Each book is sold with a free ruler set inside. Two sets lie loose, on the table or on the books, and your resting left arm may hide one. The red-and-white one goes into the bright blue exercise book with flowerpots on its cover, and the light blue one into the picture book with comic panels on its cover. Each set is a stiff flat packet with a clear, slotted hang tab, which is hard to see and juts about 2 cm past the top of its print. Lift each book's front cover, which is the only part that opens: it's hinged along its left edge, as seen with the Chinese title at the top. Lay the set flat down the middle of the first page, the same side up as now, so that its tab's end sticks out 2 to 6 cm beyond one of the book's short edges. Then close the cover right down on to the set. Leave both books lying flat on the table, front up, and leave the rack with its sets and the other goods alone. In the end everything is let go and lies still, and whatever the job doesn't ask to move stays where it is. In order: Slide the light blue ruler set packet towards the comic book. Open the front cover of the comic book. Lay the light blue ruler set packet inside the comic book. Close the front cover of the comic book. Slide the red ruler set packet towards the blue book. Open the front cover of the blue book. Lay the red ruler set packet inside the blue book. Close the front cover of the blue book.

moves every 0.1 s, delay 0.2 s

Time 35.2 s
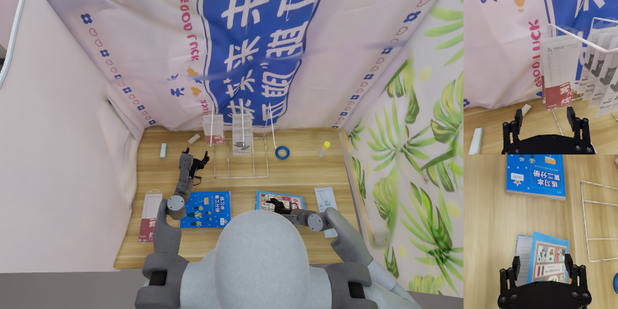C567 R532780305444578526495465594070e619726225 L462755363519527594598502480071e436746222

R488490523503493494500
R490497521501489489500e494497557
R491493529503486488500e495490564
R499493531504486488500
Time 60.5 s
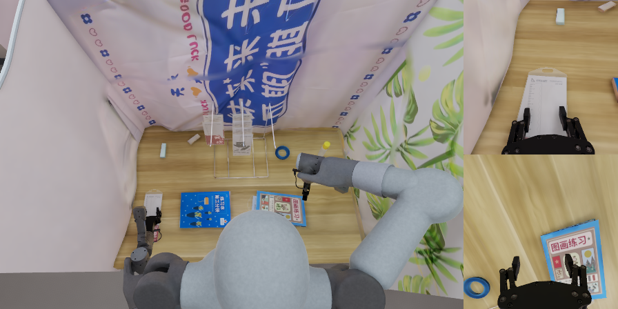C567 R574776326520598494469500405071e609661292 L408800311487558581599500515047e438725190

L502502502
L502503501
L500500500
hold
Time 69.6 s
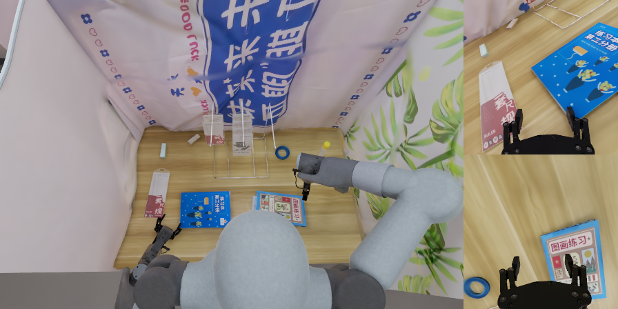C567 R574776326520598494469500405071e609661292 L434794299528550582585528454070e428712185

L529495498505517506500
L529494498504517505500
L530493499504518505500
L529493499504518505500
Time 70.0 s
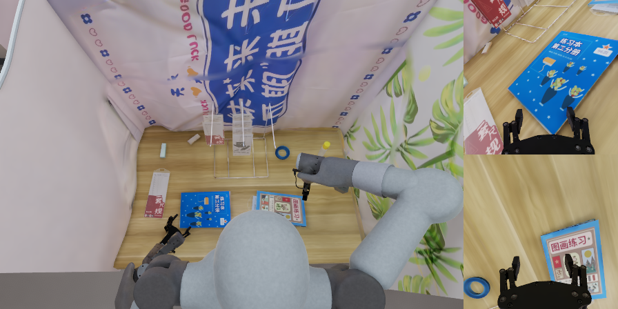C567 R574776326520598494469500405071e609661292 L446793297543548576568537437070e424711187

L528492499504517506500
L527492499503517506500
L517493500502510503500
L514494500503510504500
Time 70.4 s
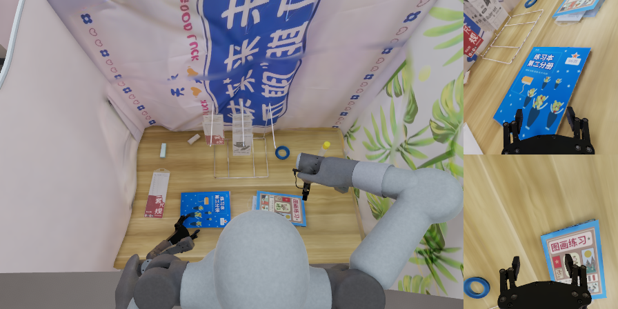C567 R574776326520598494469500405071e609661292 L457792296557550565547545424070e419711190

L516495498503512505500
L515494500502510504500
L513494500502509504500
L512494500503510504500
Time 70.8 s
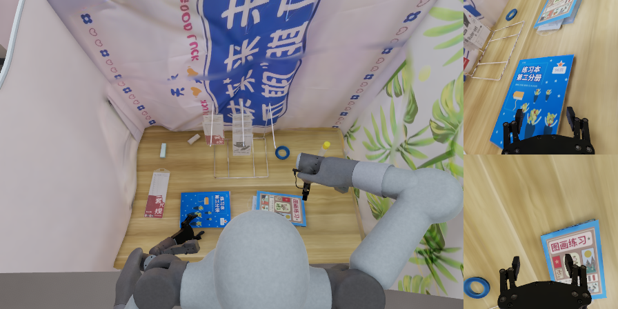C567 R574776326520598494469500405071e609661292 L463791295563553557532550419070e415712193

L510495500503509504500
L510495500502507504500
L508498502503508505500
L506501504504510506500
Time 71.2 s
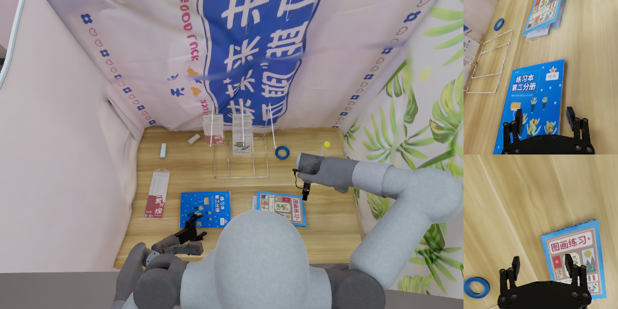C567 R574776326520598494469500405071e609661292 L467791294565556551519553417070e412712195

L505502504503510506500
L503500502502506503500
L502498502
L501498501
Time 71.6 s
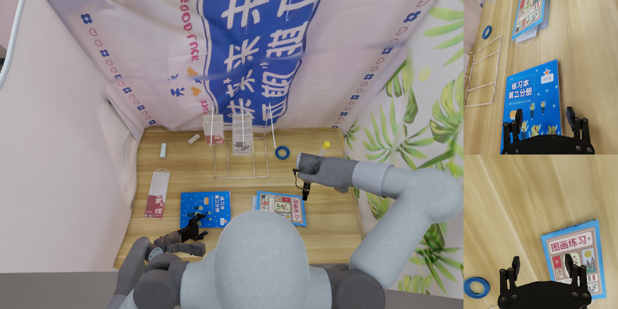C567 R574776326520598494469500405071e609661292 L469792294566560545504557418070e410713198

L501498501
L501498501
L501498501
L501498501
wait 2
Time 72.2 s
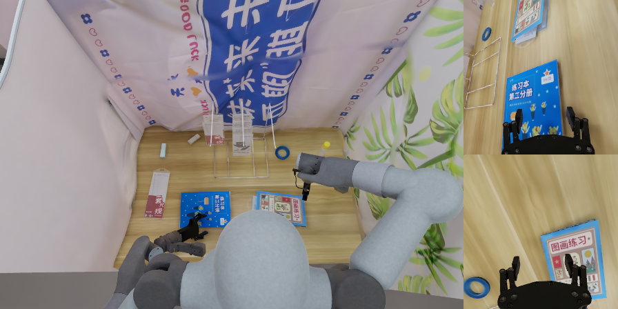C567 R574776326520598494469500405071e609661292 L469792295567560545503557418070e410714199

L499500503
L497501505
L497505504
L498507502
L499508501
L499508501
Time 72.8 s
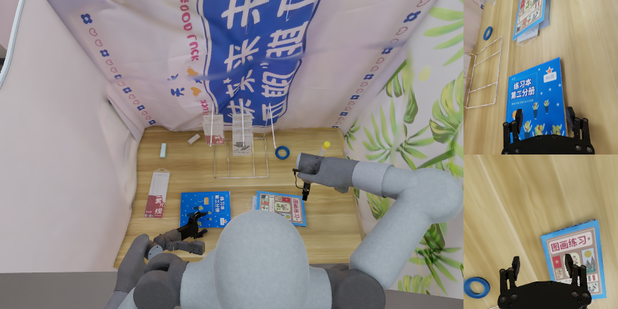C567 R574776326520598494469500405071e609661292 L468792296567559545503558419070e409715200

L500506500
L500504500
L500504499
L500504499
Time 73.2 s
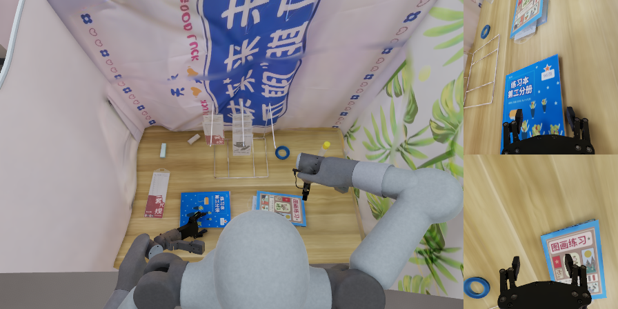C567 R574776326520598494469500405071e609661292 L468795297567559545503558418070e409716201

L501504499
L501503500
L500504499
L499506498
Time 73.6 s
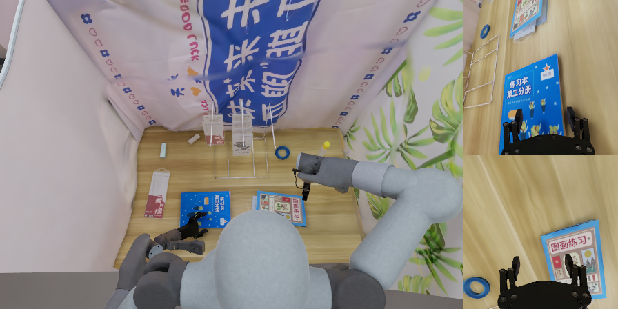C567 R574776326520598494469500405071e609661292 L468796297567559545503558419070e410717201

L500500500500500500500
L500500500
hold
hold
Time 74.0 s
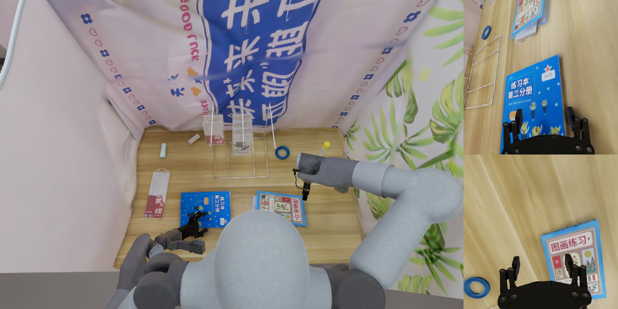C567 R574776326520598494469500405071e609661292 L469795297568558545503559419070e410717202

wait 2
L500500501
L500500503
L499500504
L500498503
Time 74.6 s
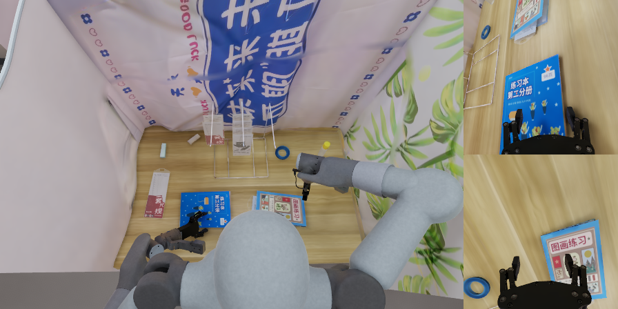C567 R574776326520598494469500405071e609661292 L469795298567559545503558419070e410717202

L500496502
L500493503
L500491503
L500494498
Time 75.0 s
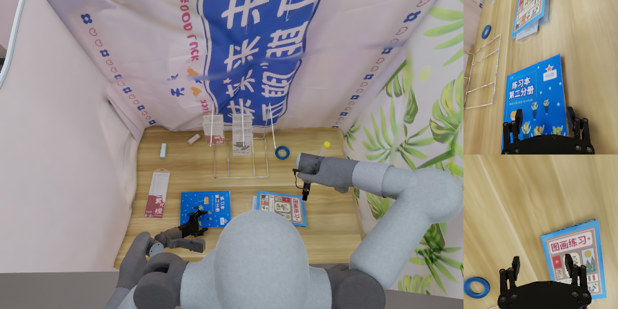C567 R574776326520598494469500405071e609661292 L469794299567559545503558419070e409717202

L500498494
L500503495
L500505498
L500505502
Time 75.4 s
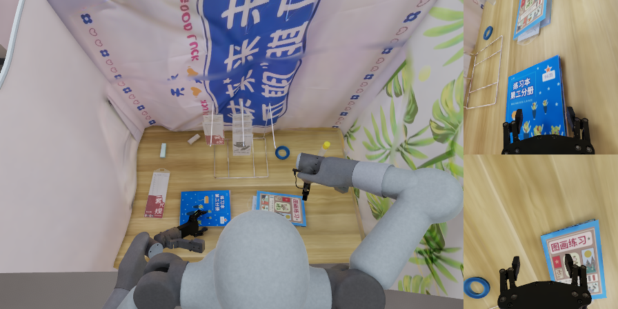C567 R574776326520598494469500405071e609661292 L468793298567559545503558419070e409716202

L501502506
L501499506
L500498505
L500493504
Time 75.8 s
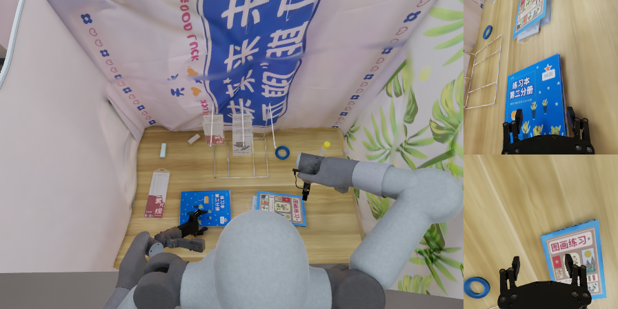C567 R574776326520598494469500405071e609661292 L468794299567559545503558419070e409717202

L500488504
L499476506
L499467508
L499465512
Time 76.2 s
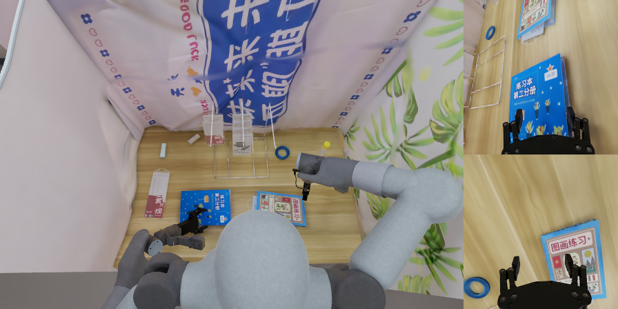C567 R574776326520598494469500405071e609661292 L468790301567559545503558419070e408716203

L499467515
L499481510
L500494503
hold
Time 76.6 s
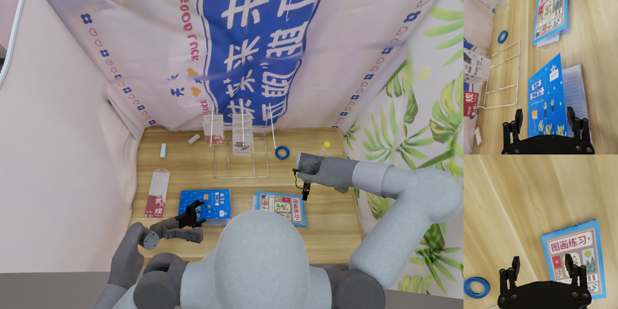C567 R574776326520598494469500405071e609661292 L468778305567559545503558419070e405713204

hold
L500495492
L501491483
L505487498499503506500
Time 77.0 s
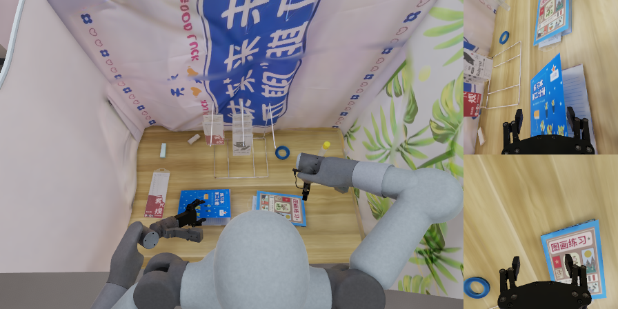C567 R574776326520598494469500405071e609661292 L468777306567559545503558419070e404713204

L509484518498506513500
L511481532500508513500
L510483534500507510500
L507486536500506509500
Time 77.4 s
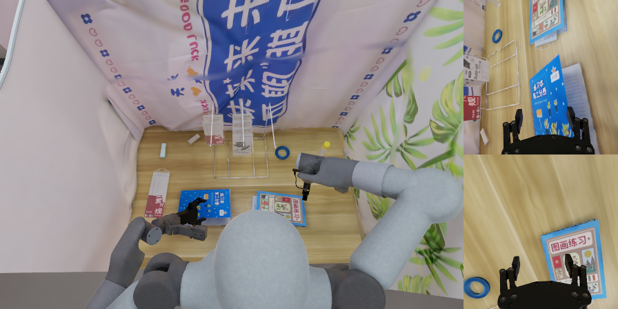C567 R574776326520598494469500405071e609661292 L470772307562568540492555417070e401711209

L505490524501504506500
L502492525501504507500
L502493529499505509500
L501489538501506510500
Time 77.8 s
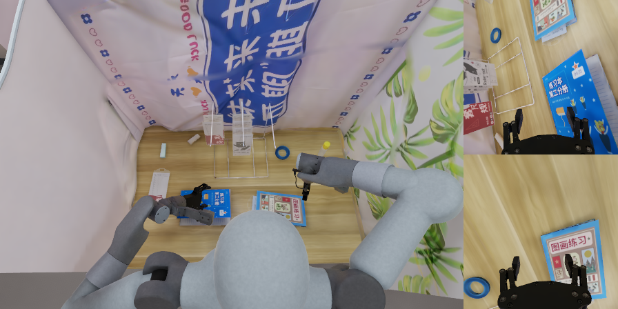C567 R574776326520598494469500405071e609661292 L472767319556575535480553418070e394714229

L501491526501504506500
L500493527501504506500
L498496531500506509500
L498492537502507509500e506497547
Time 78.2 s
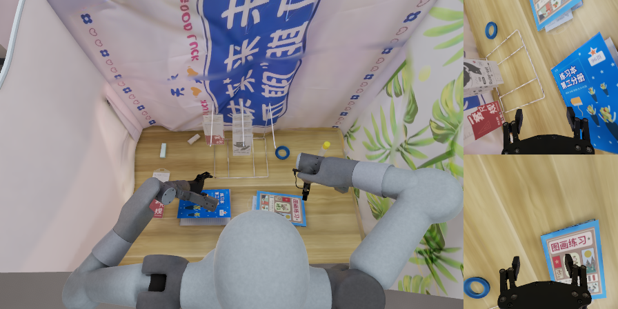C567 R574776326520598494469500405071e609661292 L472765330548582531468549419070e394717247

L496493537502508510500e505490546
L490497537501509512500
L493497531501507509500
L491499529502508509500e507489530
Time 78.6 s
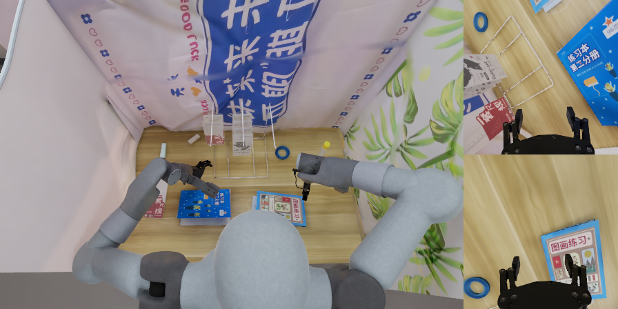C567 R574776326520598494469500405071e609661292 L470764343538589526452543424070e397716264

L486503530502511511500e505484531
L487502524501507508500
L485505521501508508500
L479510522501512511500e504486519
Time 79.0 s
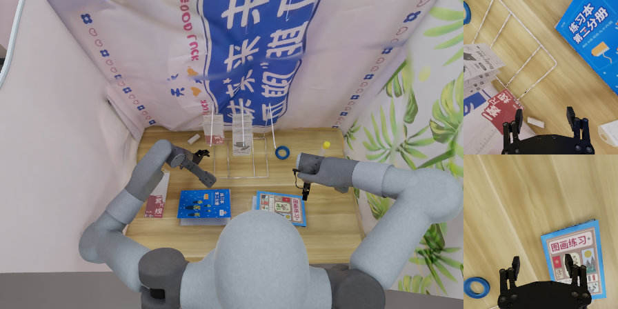C567 R574776326520598494469500405071e609661292 L465764354529593524437537432070e400713276

L485507517501508507500e500482515
L482507515501508507500
L474513514501511509500
L480512511500508506500
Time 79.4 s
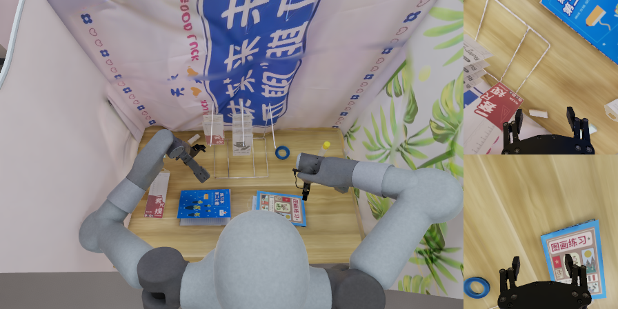C567 R574776326520598494469500405071e609661292 L459767362521595522424530442070e402709282

L480513507500509505500e497485506
L474517507500512507500e496483506
L470515506500509507500
L474516503499509505500
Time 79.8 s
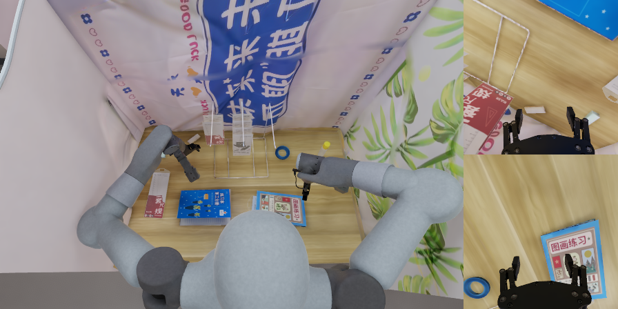C567 R574776326520598494469500405071e609661292 L450773366515597520414523455070e402706285

L471520500499511505500
L471520499498511505500
L472521495497510505500e499495501
L472523493497511504500e499496501
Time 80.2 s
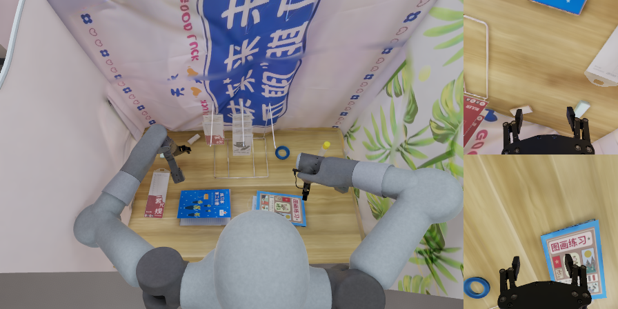C567 R574776326520598494469500405071e609661292 L438780368509598518406515469070e401704285

L469522493497511504500
L471522491496510504500
L477521489495510503500
L482518490495508502500
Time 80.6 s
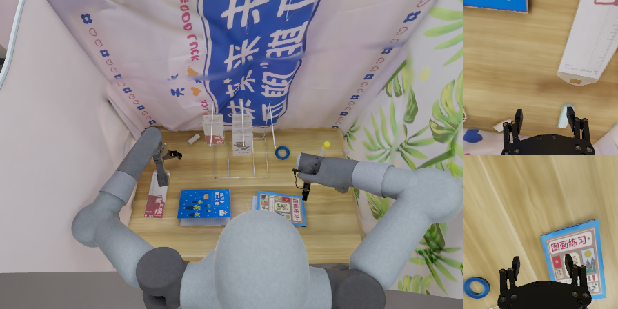C567 R574776326520598494469500405071e609661292 L426788366506599513401508485070e401703285

L485515492496506502500e501494505
L493510494498503501500e500491505
L492506497498504502500
L492507496497505502500
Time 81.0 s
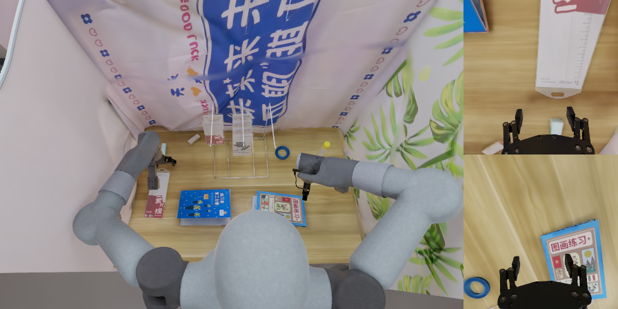C567 R574776326520598494469500405071e609661292 L419795362504600507400504496070e402703287

L494507495497504501500
L496506496498504501500e502492506
L495506496498504501500e502489507
L494504497498504502500
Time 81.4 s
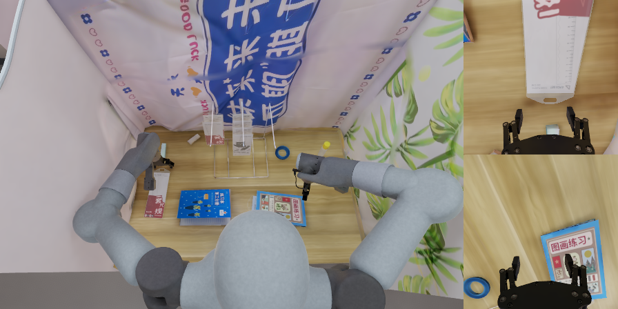C567 R574776326520598494469500405071e609661292 L416798361502600504400502502070e403702288

L494504498498503502500
L497505497498503501500
L498503498
Le501494504
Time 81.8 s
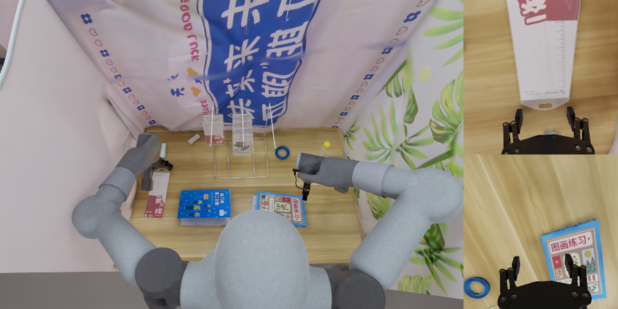C567 R574776326520598494469500405071e609661292 L414799360500600502400500507070e404699290

Le501494504
hold
hold
hold
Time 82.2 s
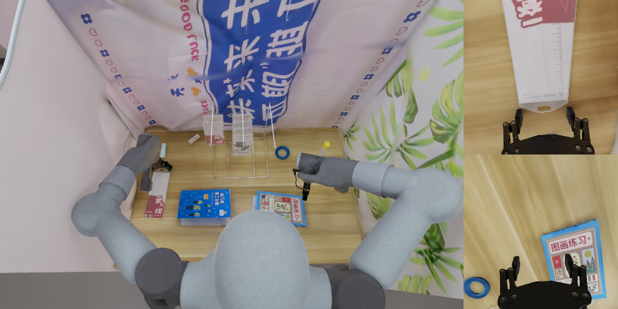C567 R574776326520598494469500405071e609661292 L414800359500600501400500508070e404698291

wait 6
L500501502
L500502505
L499504504
L499506502500499500500
L499505500e504494506
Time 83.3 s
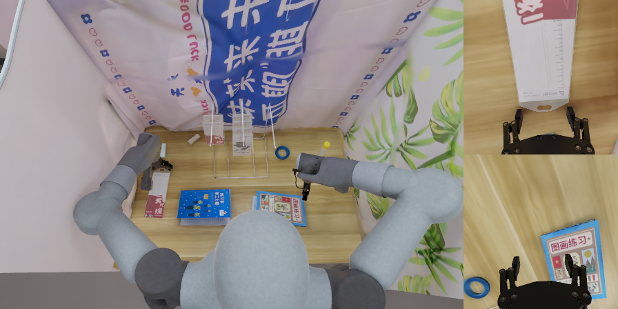C567 R574776326520598494469500405071e609661292 L414800360500600501400500508070e405698292

L500505499e503492506
L497501501
L499502500
L500502500
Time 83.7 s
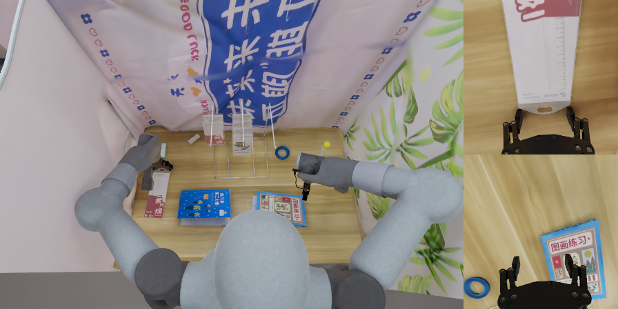C567 R574776326520598494469500405071e609661292 L414802360500600501400500507070e406697294

L500503500
L500504499e503494505
L499504499e504493506
L500500500500500500500
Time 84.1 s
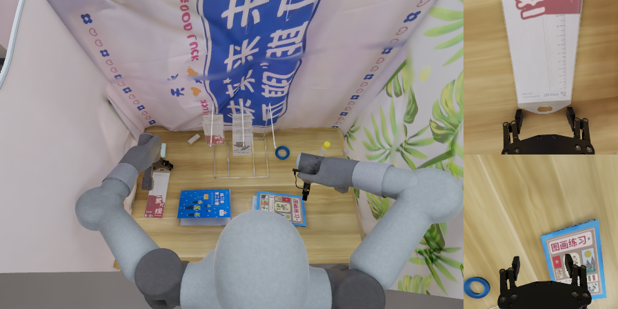C567 R574776326520598494469500405071e609661292 L414803361501600501400501507070e407697295

hold
hold
hold
hold
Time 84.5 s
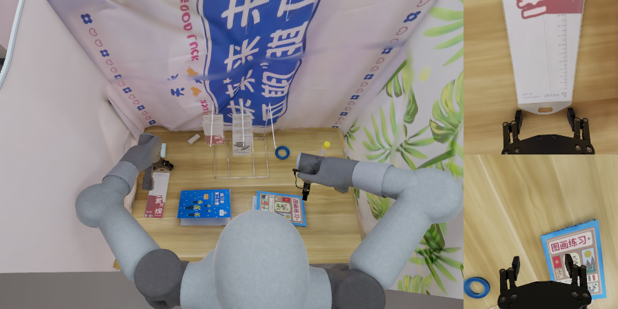C567 R574776326520598494469500405071e609661292 L414803361501600501400501507071e408695296

L499499500500501501500
L498498500
L497498498
L497499495
L498500494e497492500
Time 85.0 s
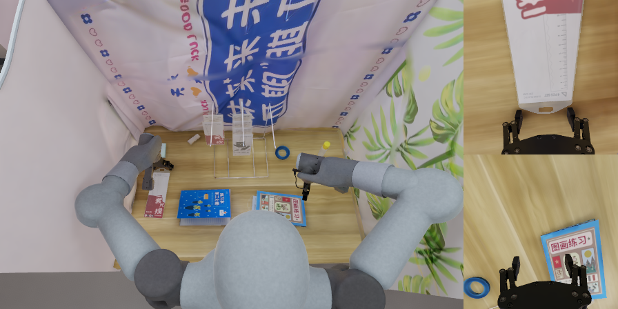C567 R574776326520598494469500405071e609661292 L414803361501600501400500507071e407694296

L499500494e498491500
L498500496
L498502498
hold
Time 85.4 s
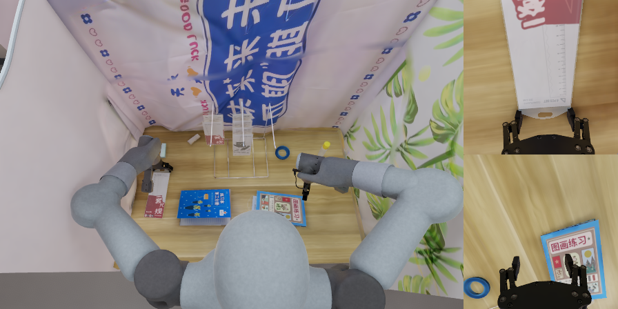C567 R574776326520598494469500405071e609661292 L414803358500600501400500507071e406692295

hold
L499501500499500500483
L499501500499500500483
L500501499500501501487
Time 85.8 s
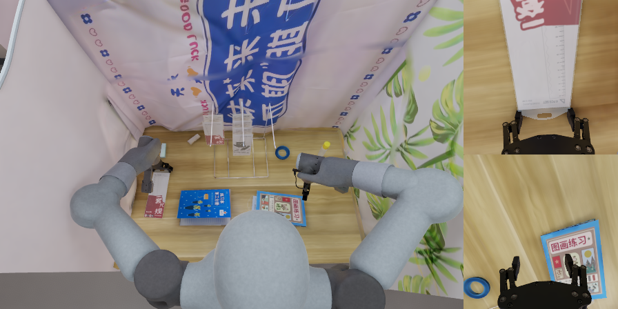C567 R574776326520598494469500405071e609661292 L414803358500600501400500507071e406692295

L500501499500501500487
L500501499500500500487
hold
hold
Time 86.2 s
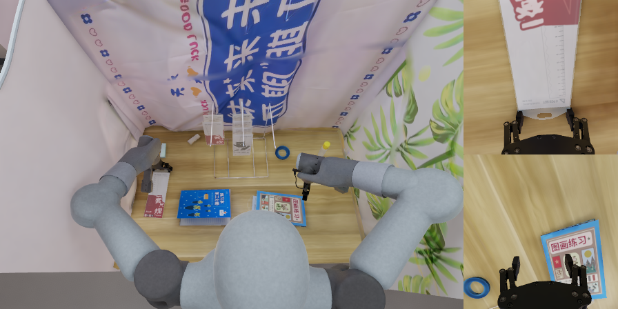C567 R574776326520598494469500405071e609661292 L414803359500600501400500508068e406692295

hold
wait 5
L500495499
L500490499
L500483500
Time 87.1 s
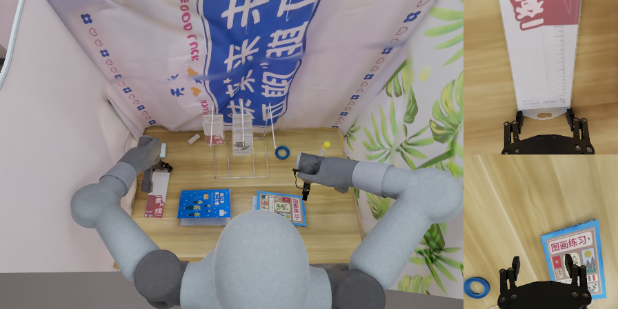C567 R574776326520598494469500405071e609661292 L414803359500600501400500508068e406692295

L501479502
L512466501500501500490
L522454499e492471495
L530450499501503499490e493468495
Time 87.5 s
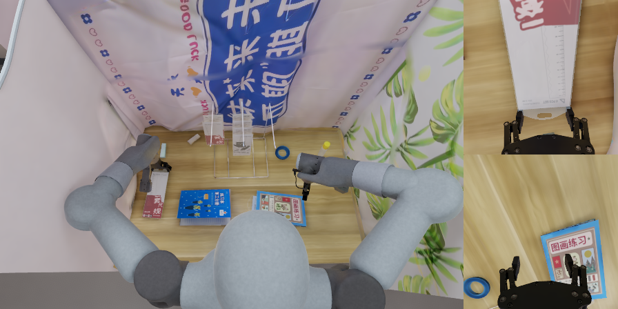C567 R574776326520598494469500405071e609661292 L414797357499600500400499508068e403688293

L529453496501504500490
L534457492501504500490
L537459490501505500490
L539462488501506500490
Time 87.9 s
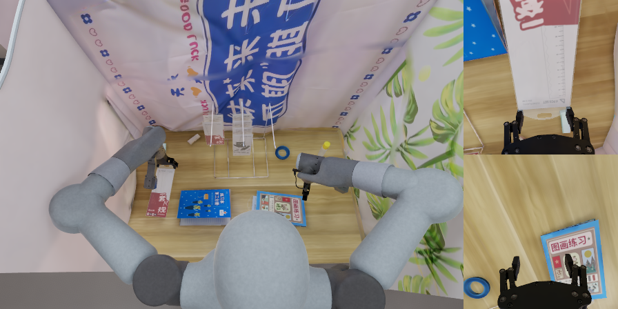C567 R574776326520598494469500405071e609661292 L427778354500600500401500511068e401678291

L539465487501506500490
L535472487501506500490
L531478489501506500490
L529481489501506500490
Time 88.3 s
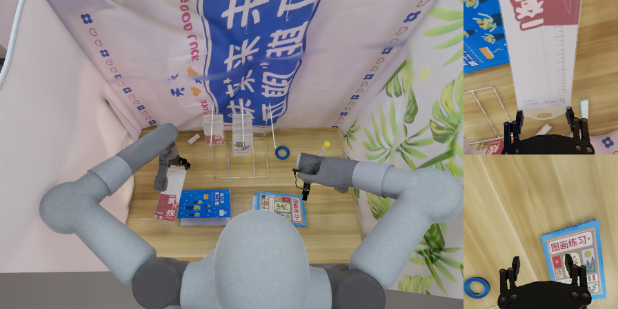C567 R574776326520598494469500405071e609661292 L442764348500600500402500518068e401670290

L517488494501504500490
L517490492501504500490e507487503
L524488488500505501490e509485505
L530485486500507501490
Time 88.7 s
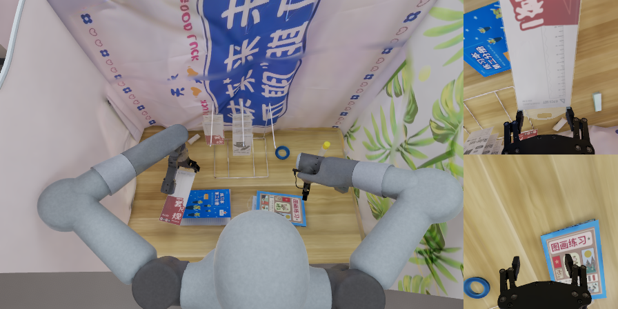C567 R574776326520598494469500405071e609661292 L452758344501600501403500524068e402665291

L518491493501504500490
L519492492501505500490
L526491487501506500490
L532490483501508500490
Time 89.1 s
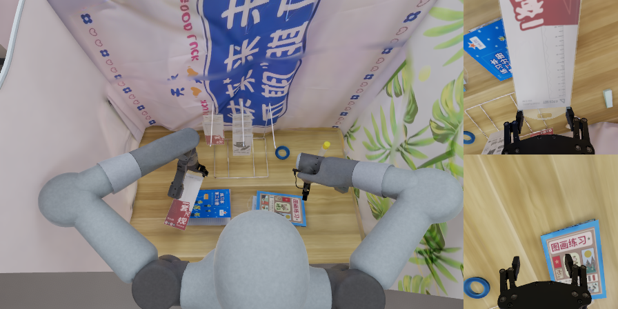C567 R574776326520598494469500405071e609661292 L461755338500600500405500530068e406661293

L519493491501505500490
L519496491500505500490
L525496485500507500490
L531496481501509500490
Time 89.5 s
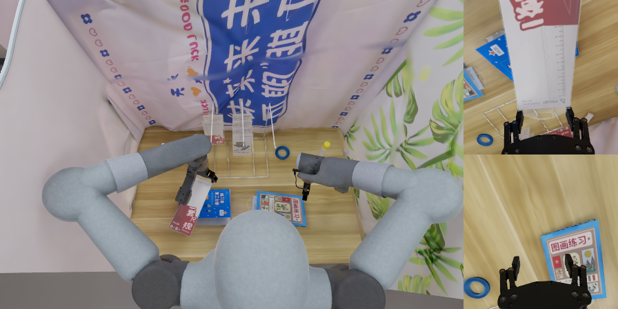C567 R574776326520598494469500405071e609661292 L471753333500600500407500537068e409658295

L519497490501506500490
L519499489500506500490
L525501484500508499490
L530503478500510499490
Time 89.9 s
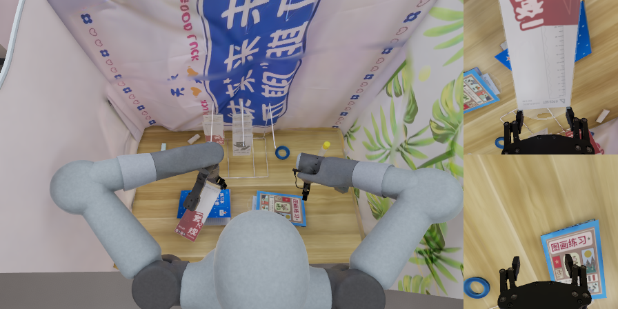C567 R574776326520598494469500405071e609661292 L479752327500600500411500545068e413657298

L519502487500506500490
L518504487500506500490
L524507483501508500490
L529509478500511500490
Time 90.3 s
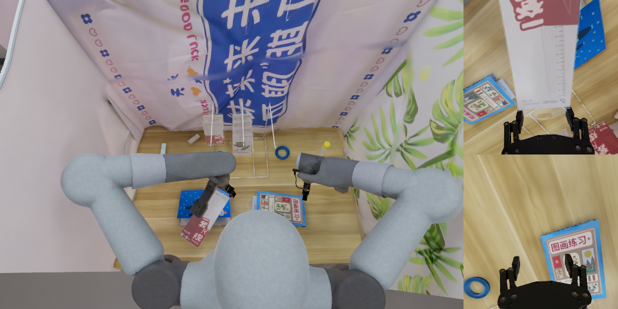C567 R574776326520598494469500405071e609661292 L489753320500600500416500554068e420656302

L518505486500507500490
L517508487500506499490
L522512483500509499490
L526515476499511500490
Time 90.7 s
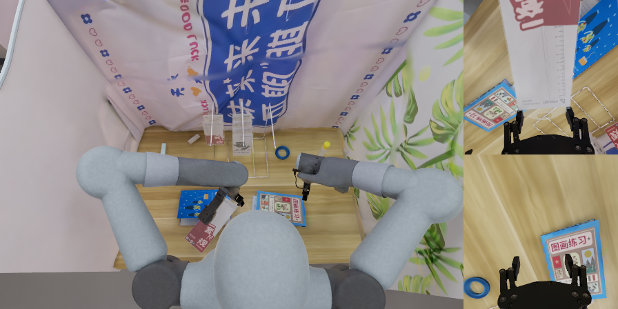C567 R574776326520598494469500405071e609661292 L497756313500600501422499563068e427657307

L517509486500507500490
L515511487500507500490
L519517483500509499490
L523521478499510499490
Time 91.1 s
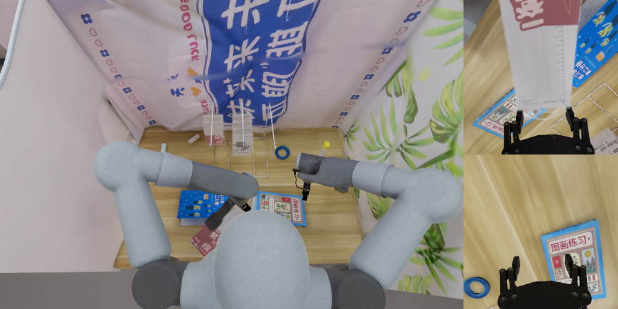C567 R574776326520598494469500405071e609661292 L504761307500600501429499570068e435660310

L514513487499506500490
L512516489500506500490
L515523488500508500490
L516529481499510500490
